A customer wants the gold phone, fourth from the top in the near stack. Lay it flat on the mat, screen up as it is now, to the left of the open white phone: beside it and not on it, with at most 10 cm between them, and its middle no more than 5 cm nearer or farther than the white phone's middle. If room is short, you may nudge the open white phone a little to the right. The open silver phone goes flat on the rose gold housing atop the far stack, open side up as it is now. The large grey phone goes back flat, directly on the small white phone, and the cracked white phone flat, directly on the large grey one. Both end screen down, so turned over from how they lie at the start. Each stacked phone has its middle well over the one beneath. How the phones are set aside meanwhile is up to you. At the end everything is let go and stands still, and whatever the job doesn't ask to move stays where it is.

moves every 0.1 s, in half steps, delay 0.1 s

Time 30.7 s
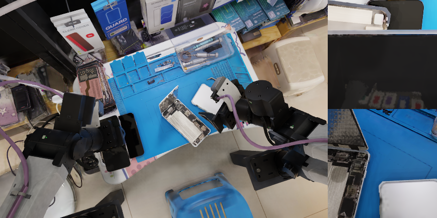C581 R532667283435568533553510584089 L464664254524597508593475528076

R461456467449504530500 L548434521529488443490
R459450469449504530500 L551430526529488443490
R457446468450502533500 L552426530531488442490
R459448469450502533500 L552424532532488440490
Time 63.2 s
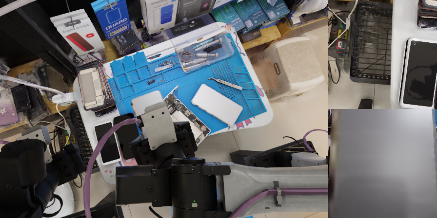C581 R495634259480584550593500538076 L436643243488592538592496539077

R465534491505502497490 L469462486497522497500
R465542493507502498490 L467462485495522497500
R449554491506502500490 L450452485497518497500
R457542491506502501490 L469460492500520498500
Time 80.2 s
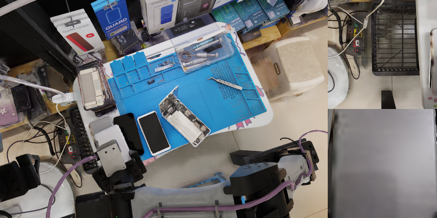C581 R464673243474585546589502546078 L421631239493594534595497530077

R482506539513512491490
R489510536513512491490
R484512537512512493490
R487508536512512495490
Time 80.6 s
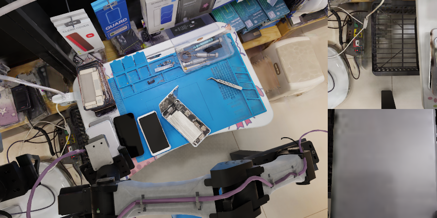C581 R458674245477585547590501543078 L421631239493594534595497530077

R500512533512510493490
R509512527512508493490
R513514522512506495490
R509516521512506495490
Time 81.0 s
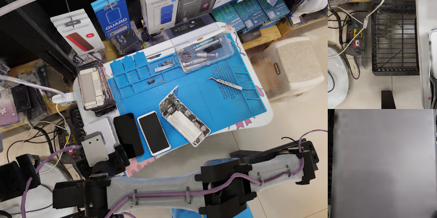C581 R455677248479585548592500540078 L421631239493594534595497530077

R509518521511506497490
R509522521511506497490
R507522520511506497490
R507518520511506497490
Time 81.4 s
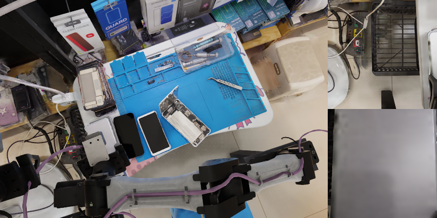C581 R455679248479585548592500540078 L421631239493594534595497530077

R509516521511506497490
R509510521511506497490
R510510519511506497490
R511510519511506497490
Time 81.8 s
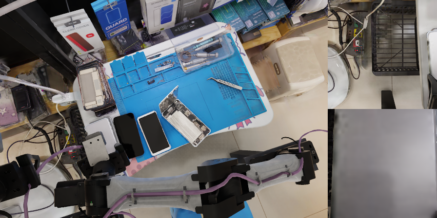C581 R455680248479585548592500540078 L421631239493594534595497530077

R511510519511506497490
R510508517509506498490
R509506515507504498490
R506506510
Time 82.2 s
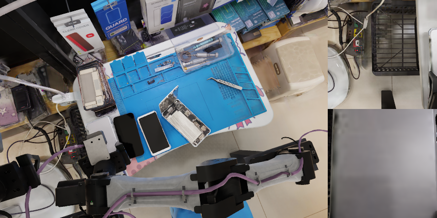C581 R455680249480584551592498539078 L421631239493594534595497530077

R507506506
R507506504
R506506501
R506506501
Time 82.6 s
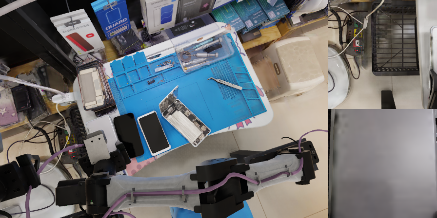C581 R455680250480583553593498538078 L421631239493594534595497530077

R506506501
R506506501
R506506501
R504506501
R502500500499500498514
R500494500499500498513
R496484499500500500510
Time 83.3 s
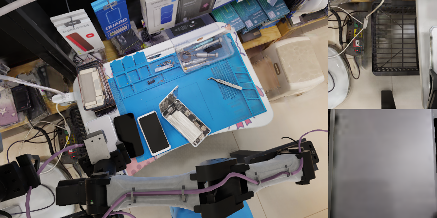C581 R455680250480583553593498537079 L421631239493594534595497530077

R492470492497498505500
R483438487497498514500
R479412486495498521500
R485384488494498525500
R490358489493496529500
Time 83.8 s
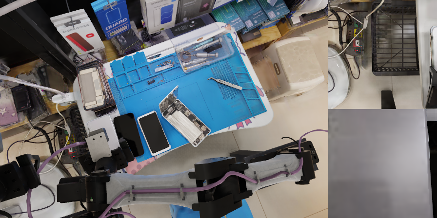C581 R457681252483582554593495536089 L421631239493594534595497530077

R513356497493496527500
R534368505492496523500
R537396508493496519500
R539416508492496516500
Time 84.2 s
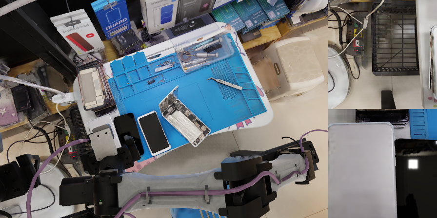C581 R463666254480582554593499536089 L421631239493594534595497530077

R544428507492494516500
R552428505490494514500
R526430496491494518500
R521428497489494520500
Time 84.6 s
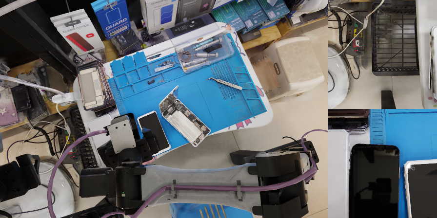C581 R475663258482582555593496536089 L421631239493594534595497530077

R532434498489492518500
R555438504488492513500
R532438498488492515500
R528436497487492517500
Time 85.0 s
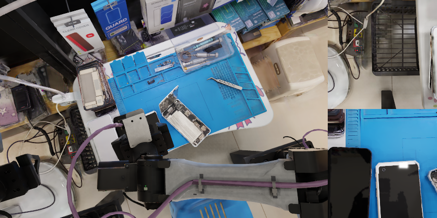C581 R486657262482582554593497535089 L421631239493594534595497530077

R532442496488492515500
R555446502487492511500
R534446496488492513500
R534444496488492513500
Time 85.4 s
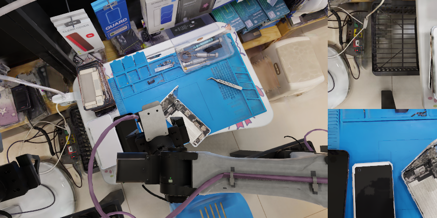C581 R494654265482583553593497536089 L421631239493594534595497530077

R542448496489490512500
R562450501488490507500
R542452498489492510500
R540450498489492510500
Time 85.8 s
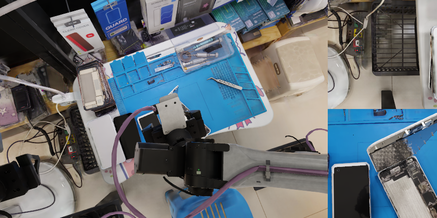C581 R505648269482583553593498536089 L421631239493594534595497530077

R548456498490490508500
R568458501488490505500
R548458498490490508500
R545456495489490510500
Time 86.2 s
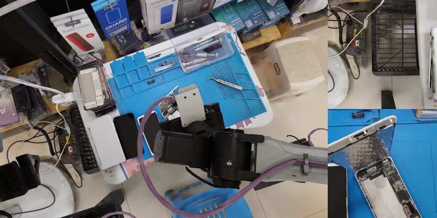C581 R515645272483584552593497535089 L421631239493594534595497530077

R549460496490490508500
R565460502488490505500
R546462497490490508500
R545462495490488508500
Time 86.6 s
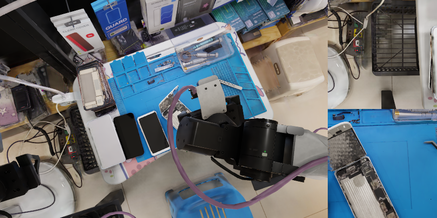C581 R525640276484584551594497535089 L421631239493594534595497530077

R550466497490488506500
R565464502488488505500
R546464497490488508500
R543464493492486508500
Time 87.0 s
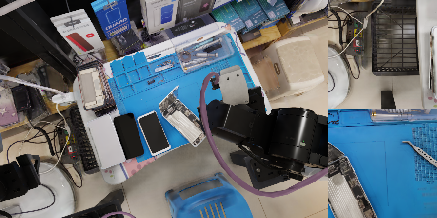C581 R536637279485585550594496534089 L421631239493594534595497530077

R547468494490484506500
R560466501490486506500
R542468496492486508500
R534470490494482509500
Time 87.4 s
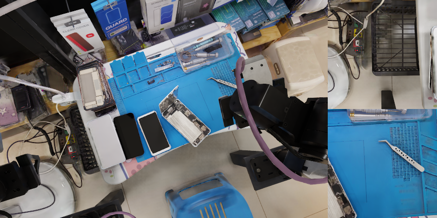C581 R546633283487586549594495533089 L421631239493594534595497530077

R526472488492482508500
R529472493494484509500
R523470491495484511500
R511468490497484514500
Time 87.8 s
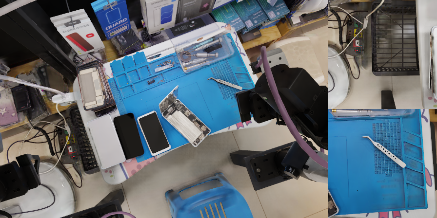C581 R554632284489588547594493534089 L421631239493594534595497530077

R501470488497484514500
R497470489498484514500
R492466490500484516500
R492464492502486517500
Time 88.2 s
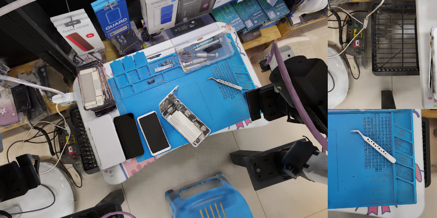C581 R559632285491589544593492536089 L421631239493594534595497530077

R491462494501488519500
R491462494501488519500
R485460494503488519500
R478460490505486520500
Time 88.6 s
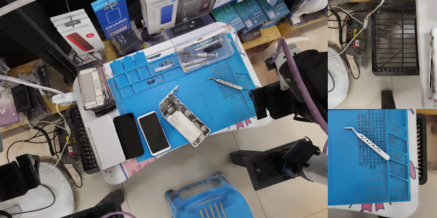C581 R562632285492590543593491536089 L421631239493594534595497530077

R473460491505488520500
R473462491505488522500
R473462491505490522500
R473462493505490522500
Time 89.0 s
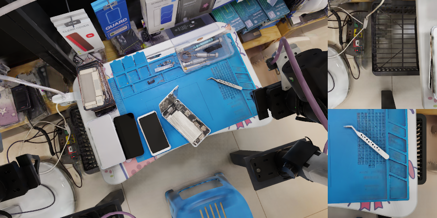C581 R563632285491590542592491537089 L421631239493594534595497530077

R477466494506492518500
R483480496503494511500
R490494498500496506500
R494498500
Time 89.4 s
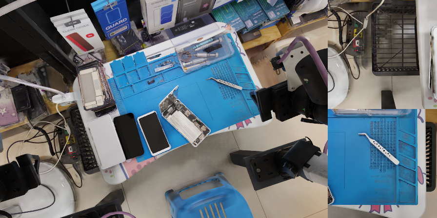C581 R560627284483588544592498540089 L421631239493594534595497530077

R495498503
R497498503
R499498504
R499498504
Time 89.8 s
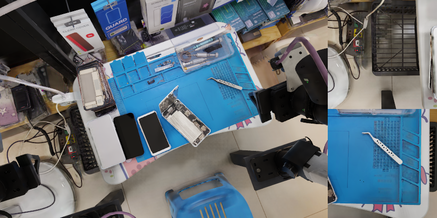C581 R560627284481588543591499541089 L421631239493594534595497530077

hold
hold
hold
hold
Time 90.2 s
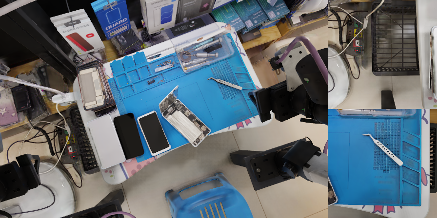C581 R559627284481588543591500541089 L421631239493594534595497530077

hold
hold
hold
hold
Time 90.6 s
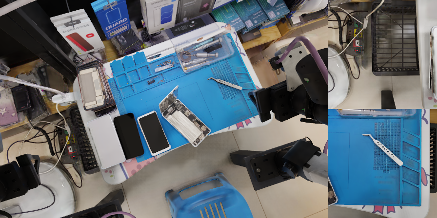C581 R559627284481588543591500541090 L421631239493594534595497530077

hold
hold
hold
hold
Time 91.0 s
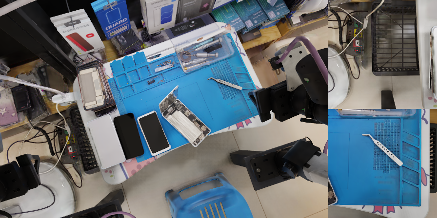C581 R559627284481588544591499541090 L421631239493594534595497530077

hold
hold
hold
hold
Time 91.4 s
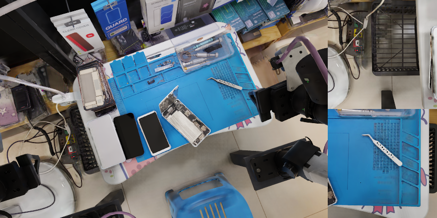C581 R559627284481588544591499541090 L421631239493594534595497530077

done
